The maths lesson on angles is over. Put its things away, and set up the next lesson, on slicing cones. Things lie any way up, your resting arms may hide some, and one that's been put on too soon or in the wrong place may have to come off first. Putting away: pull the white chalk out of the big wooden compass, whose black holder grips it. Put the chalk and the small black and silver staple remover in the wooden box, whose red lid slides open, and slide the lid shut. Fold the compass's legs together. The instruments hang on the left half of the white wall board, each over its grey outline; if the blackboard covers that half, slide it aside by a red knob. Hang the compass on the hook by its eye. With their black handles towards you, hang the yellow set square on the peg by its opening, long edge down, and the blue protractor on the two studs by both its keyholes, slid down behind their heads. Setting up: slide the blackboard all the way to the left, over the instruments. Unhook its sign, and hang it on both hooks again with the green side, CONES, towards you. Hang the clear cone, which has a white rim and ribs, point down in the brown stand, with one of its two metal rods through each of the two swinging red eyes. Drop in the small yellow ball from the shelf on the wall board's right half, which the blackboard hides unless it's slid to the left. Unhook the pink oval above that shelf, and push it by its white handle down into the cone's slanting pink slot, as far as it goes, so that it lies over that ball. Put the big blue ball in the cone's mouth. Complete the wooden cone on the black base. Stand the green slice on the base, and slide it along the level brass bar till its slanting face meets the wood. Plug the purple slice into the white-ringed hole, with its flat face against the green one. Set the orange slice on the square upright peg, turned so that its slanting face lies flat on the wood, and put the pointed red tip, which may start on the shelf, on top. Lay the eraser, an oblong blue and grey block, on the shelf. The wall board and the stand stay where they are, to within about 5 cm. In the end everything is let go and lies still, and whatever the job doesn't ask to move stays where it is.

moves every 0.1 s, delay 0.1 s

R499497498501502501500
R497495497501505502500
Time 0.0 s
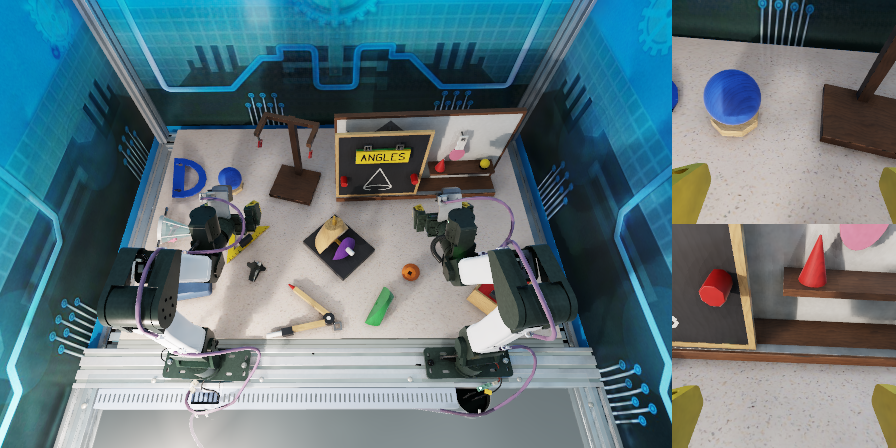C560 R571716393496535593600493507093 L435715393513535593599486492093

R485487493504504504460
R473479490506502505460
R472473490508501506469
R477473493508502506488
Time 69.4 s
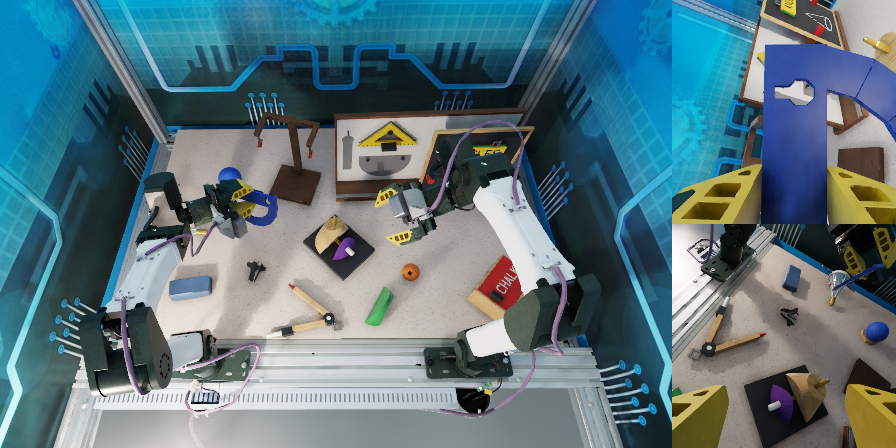C560 R526667350414549487466464587065 L457677374584519550503591459032

R499503485493498501500 L563470456544530497490
R499503485493498501500 L563472455544529496490
R499503485493498501500 L563477455543528494490
R499503485493498501500 L563483458541527492490
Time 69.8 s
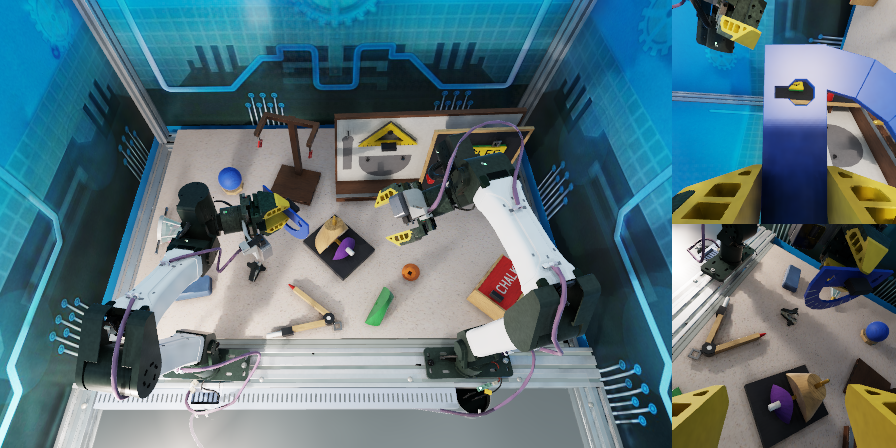C560 R526668350414549487466464587065 L481674361597506523496600494032

R499502487494498501500 L562490460538525491490
R499501487494499501500 L560493461536523490490
R499501487494499501500 L551491467531519490490
R499501487494499501500 L543487475528514489490
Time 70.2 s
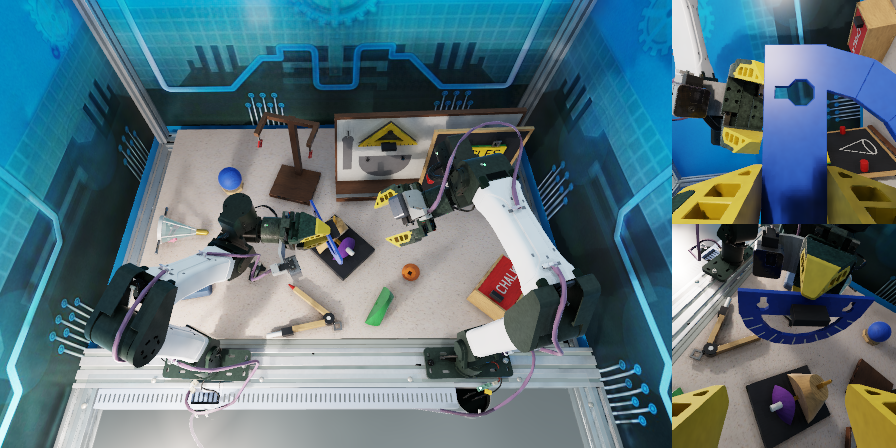C560 R526668349414549486466464587065 L503678347600500493501598518032

R499501489494499501500 L530479486524509489490
R499502489494499501500 L521477492520506489490
R500501491495499501500 L511477497516503490490
R500500491495499501500 L506479500513501492490
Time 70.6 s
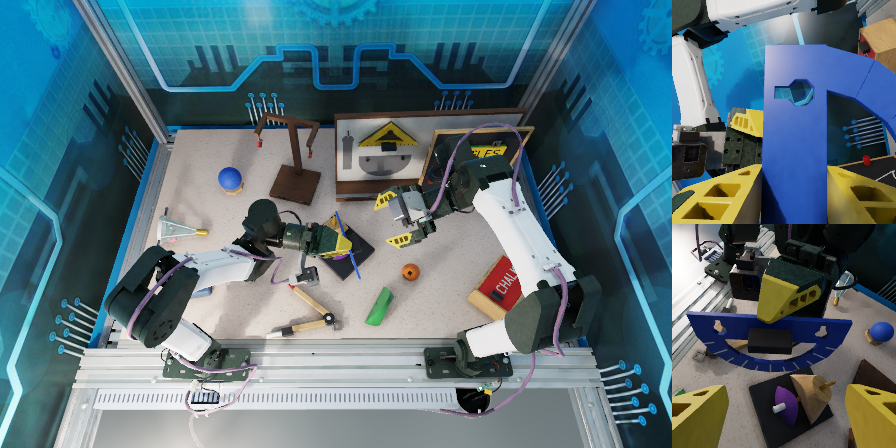C560 R526668349414549486466465587065 L513679342598499481507595530032

R500500491495499501500 L504479500511500493490
R500500491495499501500 L503479500510500493490
R500500491495499501500 L503480500509500493490
R500500491495499501500 L503480500509501493490
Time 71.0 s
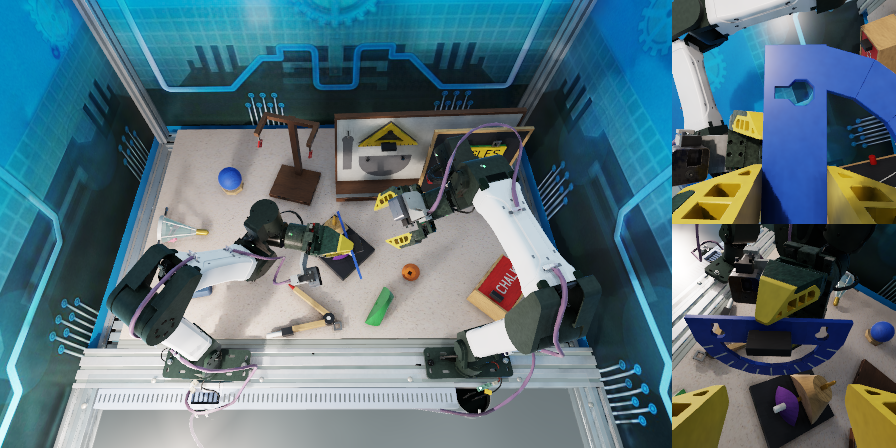C560 R526668349414549486466465587065 L513679342598498481508594533032

R500500491495499501500 L503480500509501493490
R500500491495499501500 L503480500508501494490
R499499493496499502500 L503481500508501494490
R499498495498499502500 L503481500508501494490
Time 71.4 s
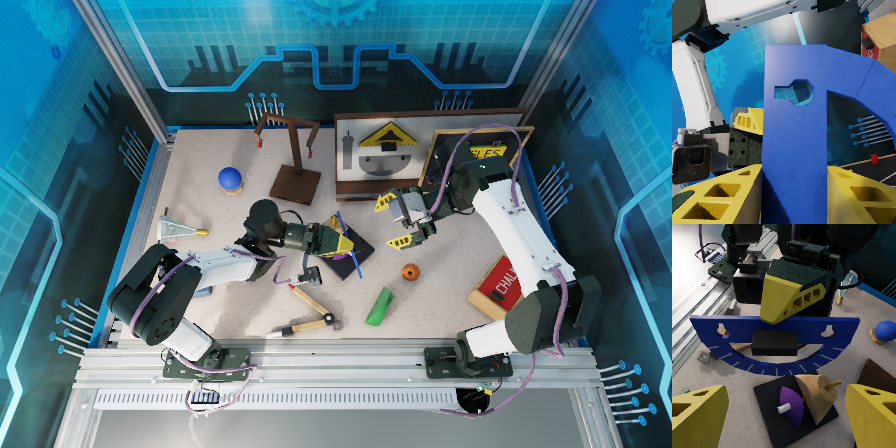C560 R527669348414549484465468588065 L513679342598498481508594534032

R499497497 L503481500508501494490
R499497498 L503481500508501494490
R499497498 L503481500508501494490
R499498498 L502482499508501494490
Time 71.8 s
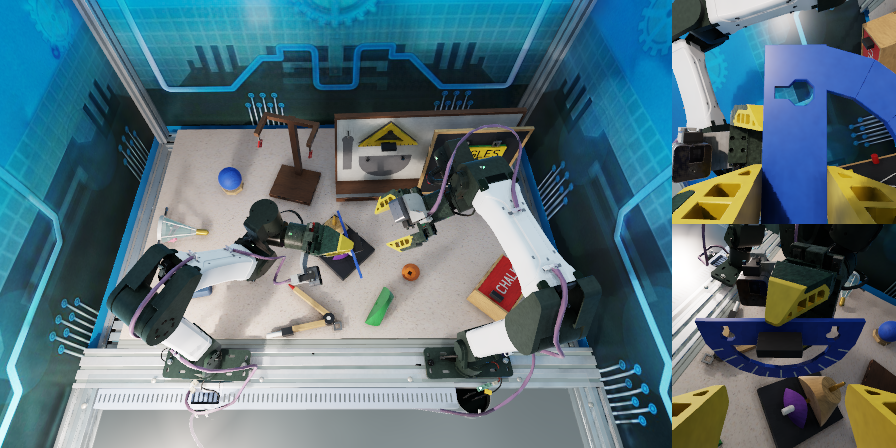C560 R527669347414549484465469588065 L513679342598498481509594534032

R499498498 L503482499508501494490
R499498499 L502484499507501495490
R499498499 L502486499506501495490
L502486499506501495490
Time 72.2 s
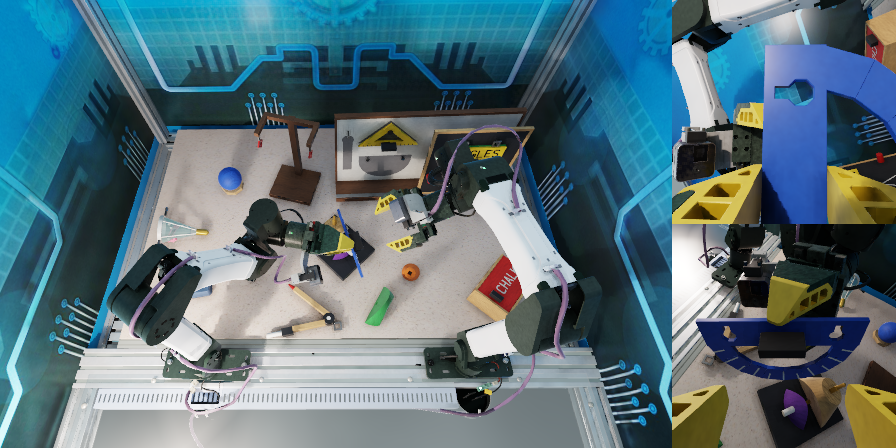C560 R527669347414549484465469588065 L514678342598497481510593535032

L501487499506501495490
L502488499505501496490
L501488499505501496490
L501488499505501496490
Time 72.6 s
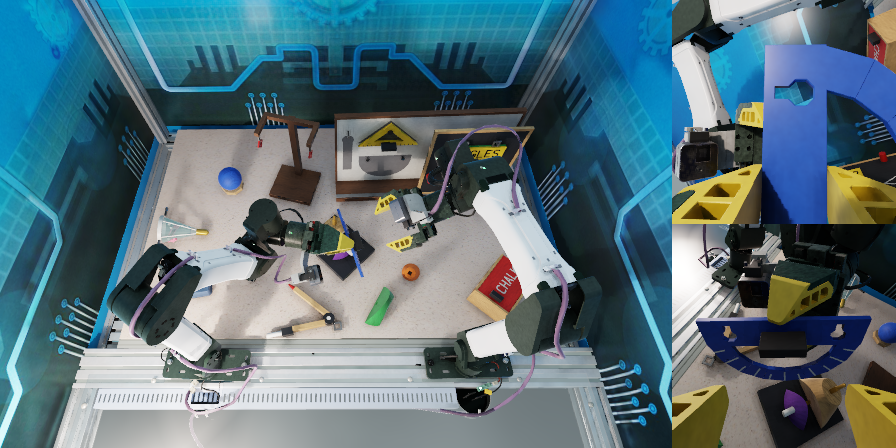C560 R527668346414548483465469588065 L514677342598497481510593537032

L501488499505501496490
L501488499505501496490
L502488499505501496490
L502488499505501496490
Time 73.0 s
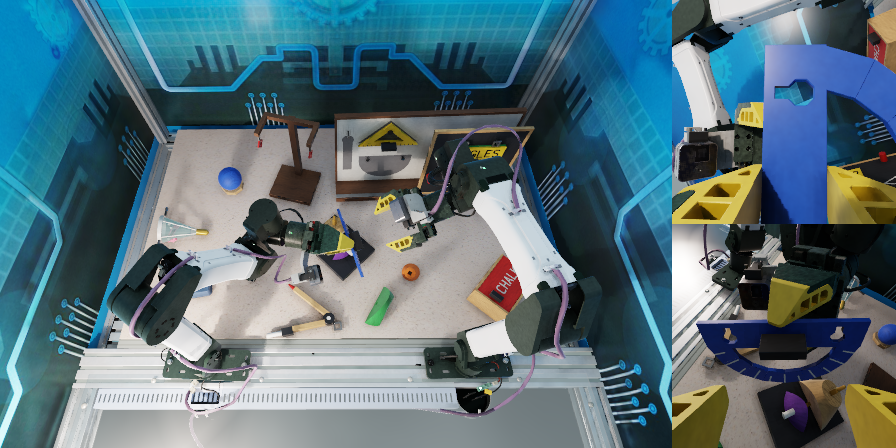C560 R526668346414548483465469588065 L514677342598496481511592537032

L501490499504501497490
L501492499503500497490
L501493499503500498490
L501493499503500498490
L501493499503500498490
L501493499503500498490
L501493499503500498490
L501493499502500498490
L500493500502500498490
L500493500502500498490
L500493500502500498490
L500493500502500498490
L500493500502500498490
L500493500502500498490
L500493500503500498490
L500493500502500498490
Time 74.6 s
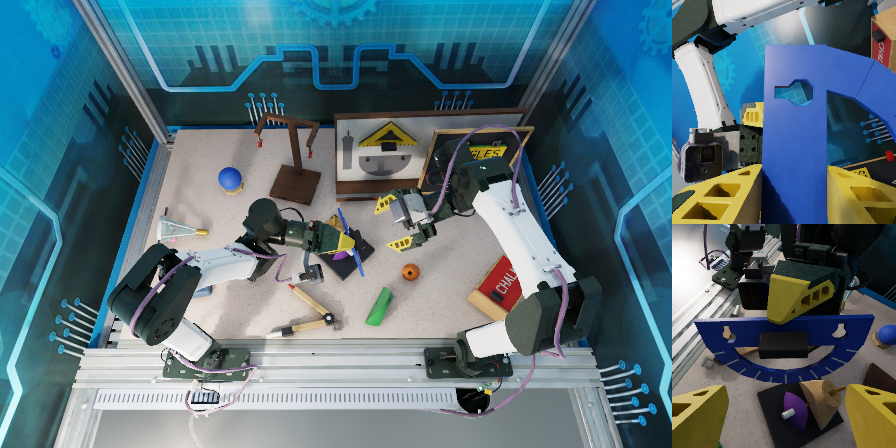C560 R526668346414548483465468588064 L514676342598496480512591539032

L500495500
L500496500
L500496500
L500497500
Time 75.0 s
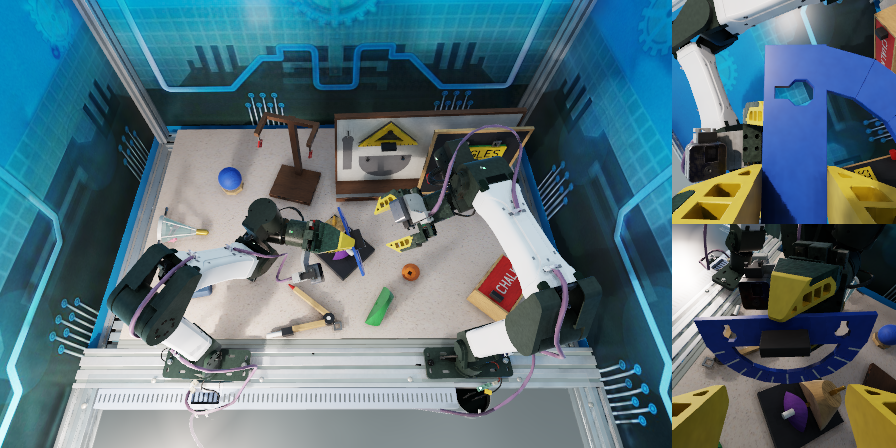C560 R526668346414548483465468588064 L514675342598495480513591540032

L500497500
L500497500
L500497500
L500497500
L500497500
L500497500
R492502506501502500500 L500498500
R484504512503504501500
R478509508503503501500
R478514505503503500500
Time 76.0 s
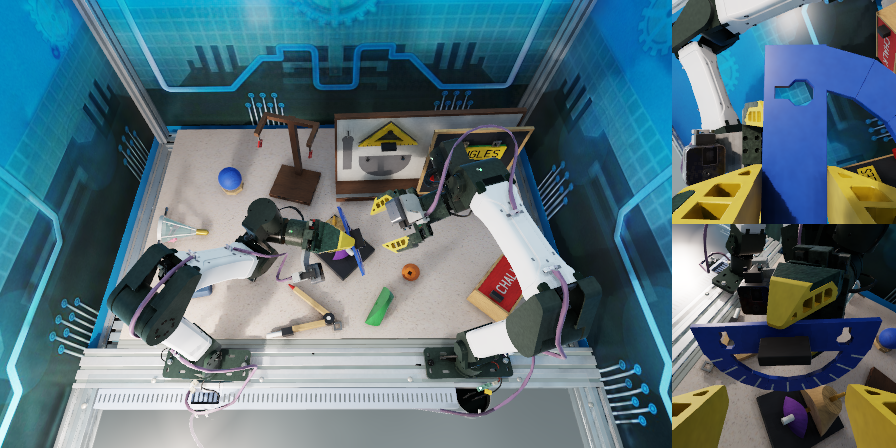C560 R523668346413547482465468588064 L514674342598494480513590541032

R481515504502503499500
R486513506502503499500
R489511508503504499500
R490511508503504498500
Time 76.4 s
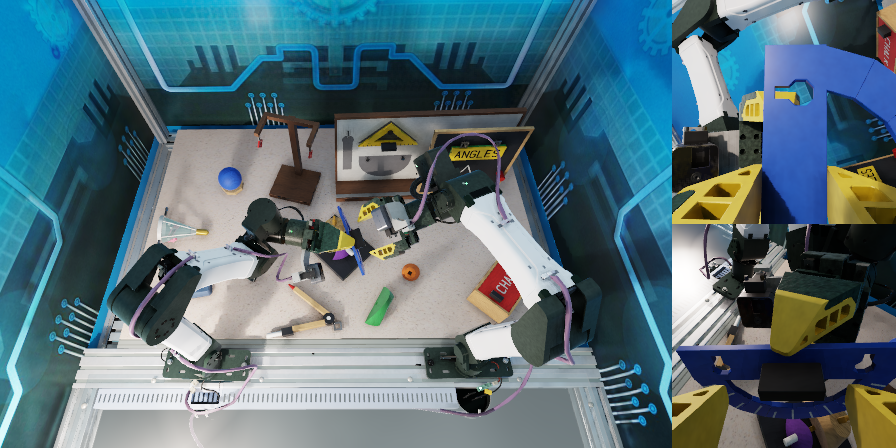C560 R518671343413546480463469588064 L514674342598494480513590540032

R491510507503504498500
R492509507503504498500
R494510507503504498500
R494510506502503498500
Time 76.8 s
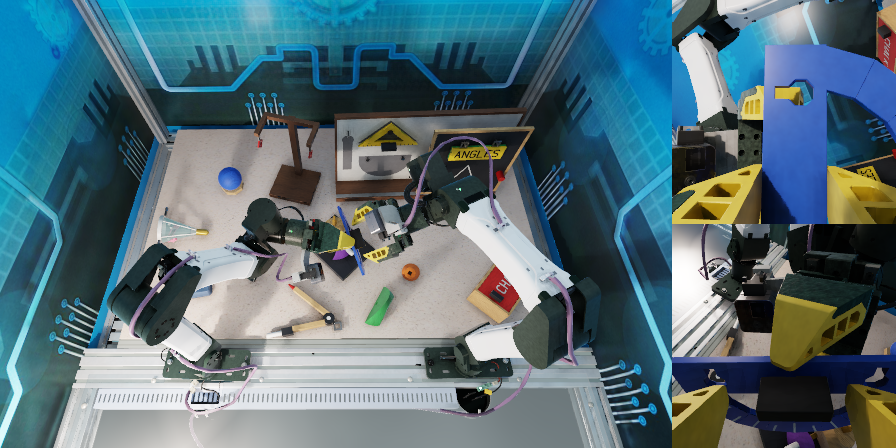C560 R515673342414546480463469588064 L514674342598494480513591540032

R494510506502503498500
R496509507503503498500
R498508508503503498500
R499507509503504498500
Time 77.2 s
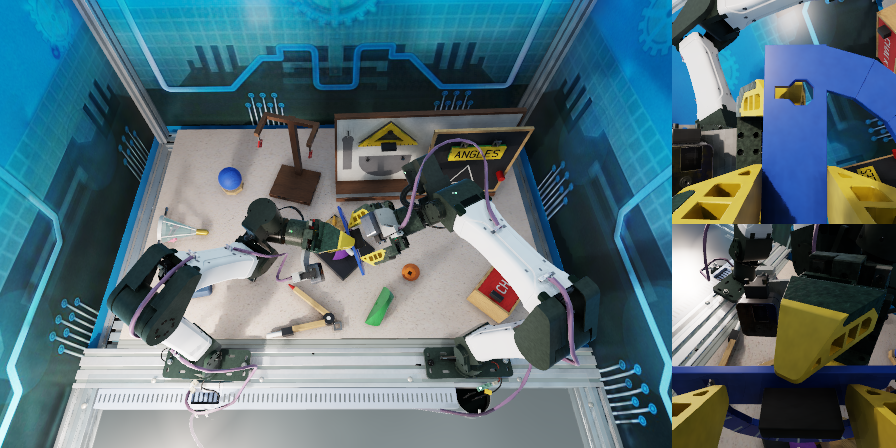C560 R513674341414546479462470587064 L514674342598494480513591540032

R499507509503504499500
R499507509503504499500
R500506508503503499500
R500505508503503498500
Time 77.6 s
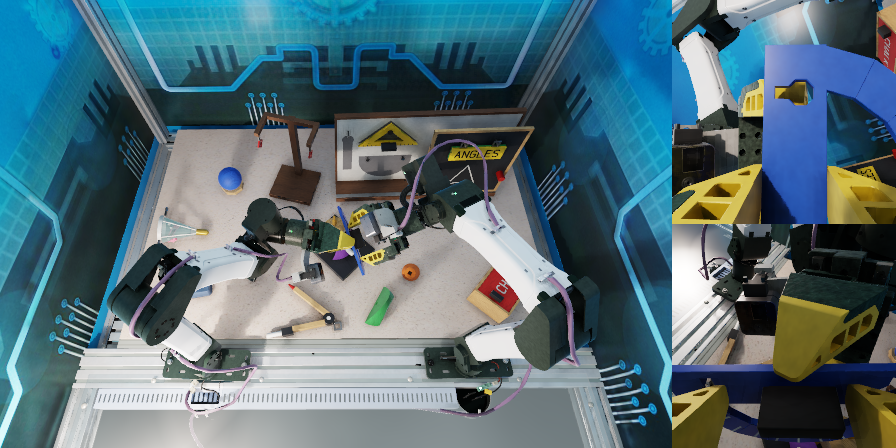C560 R513674341414546479463470588064 L514674342598494480513591540032

R500505508503503498500
R500505508503503499500
R500505508503503499500
R500505508503503499500
R500505508503503498500
R500505508503503498500
R500504508503503499500
R500504507502503499500
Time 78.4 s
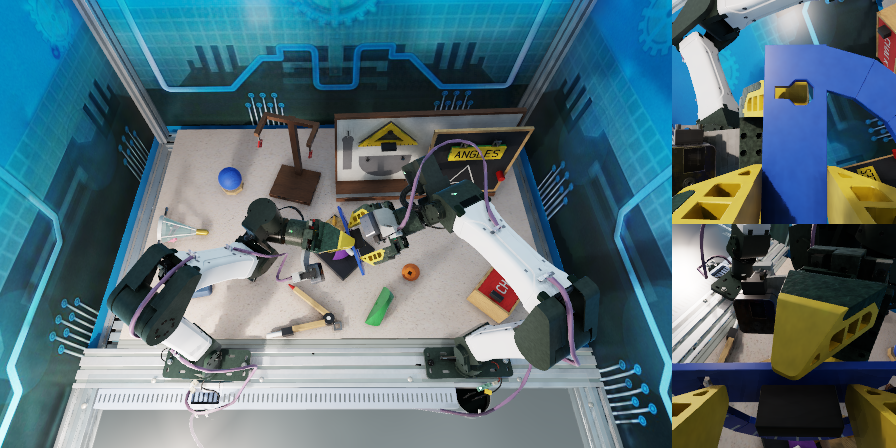C560 R513675342414547480463469588064 L514674342598494480513591540032

R500504507502503499500
R500504506502503499500
R500504506502502499500
R500504506502502499500
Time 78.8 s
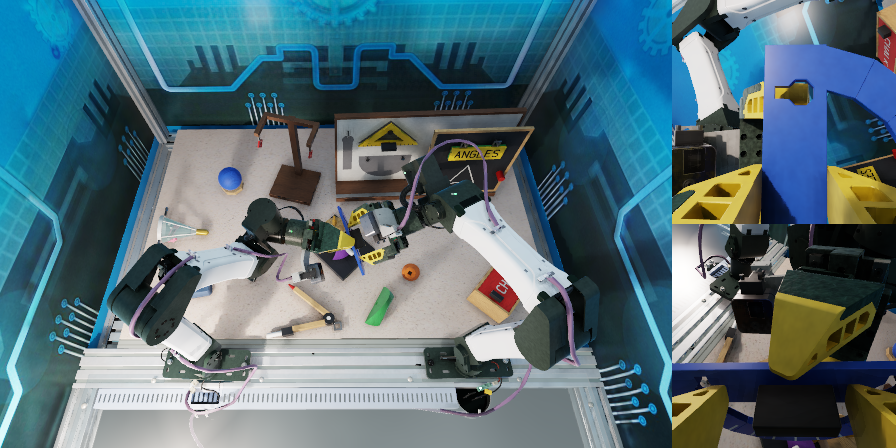C560 R513675342414547480463469588064 L514674342598494480513591540032

R500504506502502499500
R500504506502502499500
R500504506502502499500
R500504506502502499500
R500504505502502499500
R500503504
R500502503
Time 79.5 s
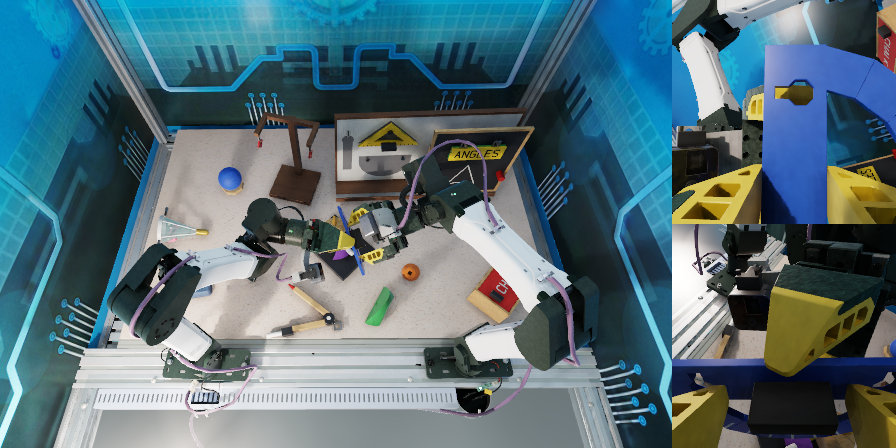C560 R513675343414547482464468587064 L514674342598494480513591540032

R500501502
R500500501500501499493
R501501501500501499493
R501500501500501500486
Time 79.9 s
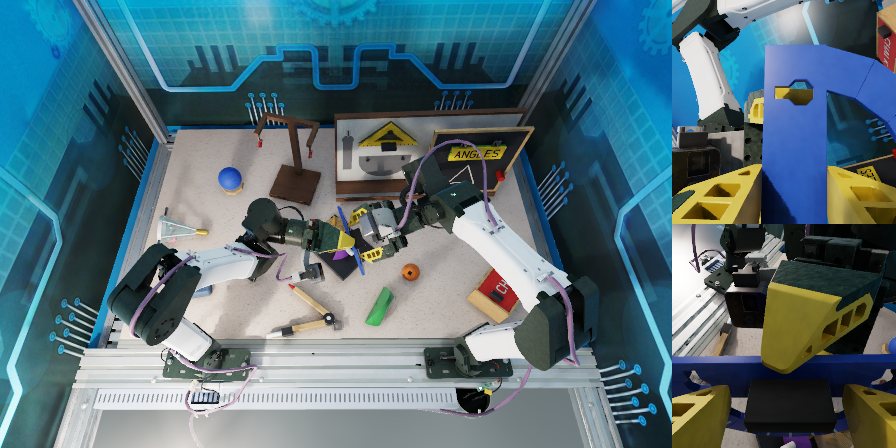C560 R513675343414548482464467587061 L514674342598494480513591540032

R500500500500501500486
R500500500500501500486
R500500500500501500486
R501500500500500500486
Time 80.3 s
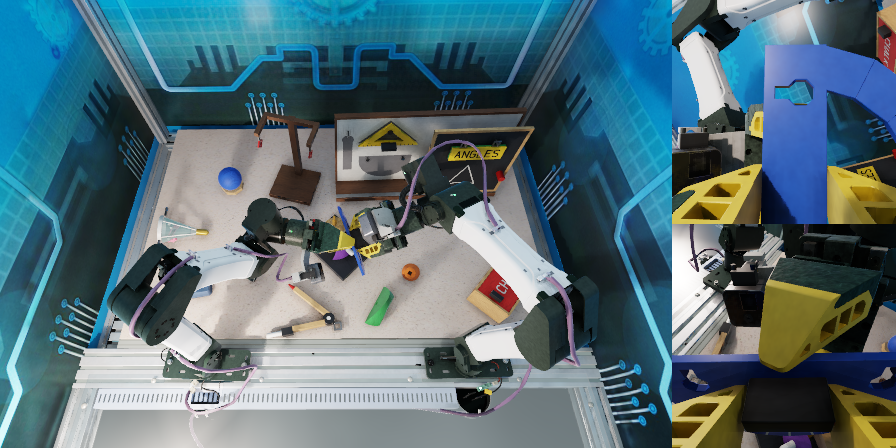C560 R513676343414548483464467588042 L514674342598494480513591540032

R501500499499500500486
R501500499499500500493
R501500499499500500493
R501500499499500500493
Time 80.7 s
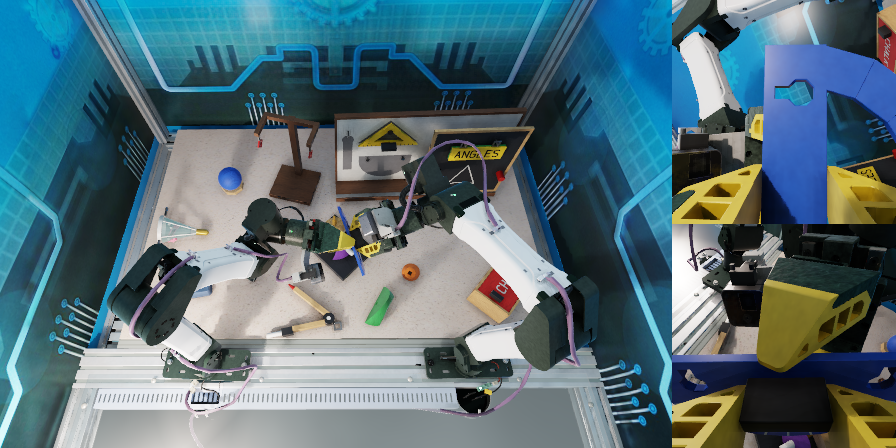C560 R513676343414548483465467588040 L514674342598494480513591540032

hold
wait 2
L499499499500501500519
L499499498501501500519
L492502497500503500513
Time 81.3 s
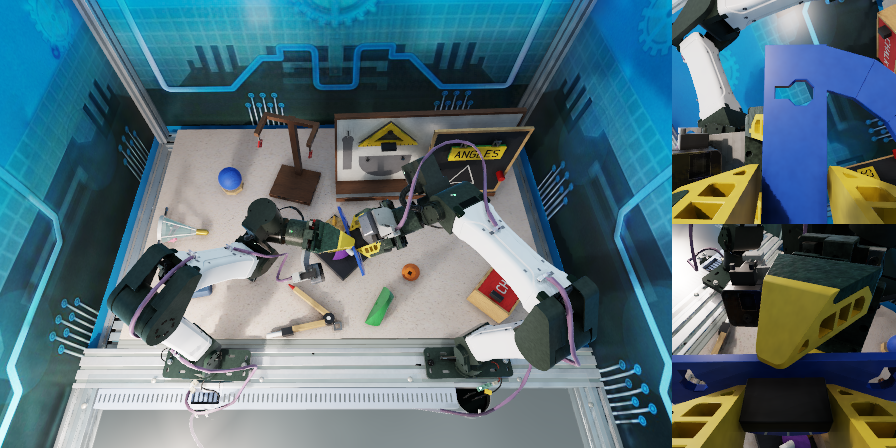C560 R513676343414548483465467588040 L514674342598494480514591540043

L485504495500504501500
L477503496500505501500
L471504497499504501500
R499498501 L467504499499503501500
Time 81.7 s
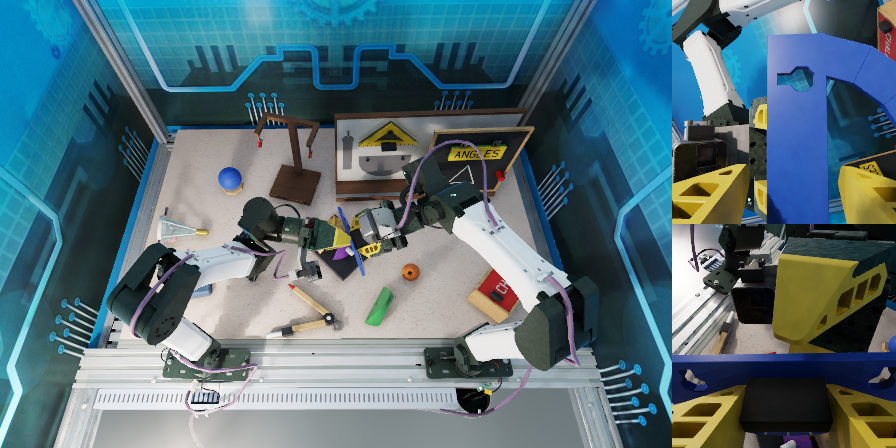C560 R513676343414548483464468588040 L511674344598494481514590542049

R498497503500501501490 L466503500499502501500
R499494512500507502490 L471503498
R501491521500512504490 L478504495499503502500
R504489532502519507490 L487505491499504502500
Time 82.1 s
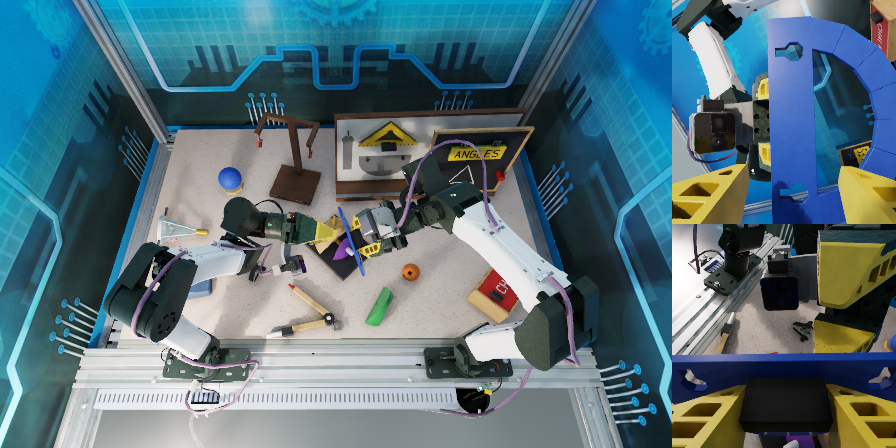C560 R513676344414548483466470589040 L503674347598493483514590542049

R507486541503526508490 L491506490498504502500
R510486547503531510490 L493505490498504502500
R511485552504535511490 L494506491497503503500
R514487557504538513490 L494507493497503503500
